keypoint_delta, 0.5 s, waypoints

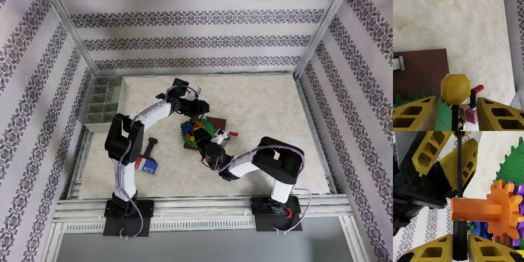R -4 818 474, -41 13 90, 16 99 -7, 12. L 34 819 577, 77 61 19, 64 -73 -25, 32. Camera 957, -1 87 50, 100 1 0

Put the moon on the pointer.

R498502497500512498497489499 L497495507496501511502494511
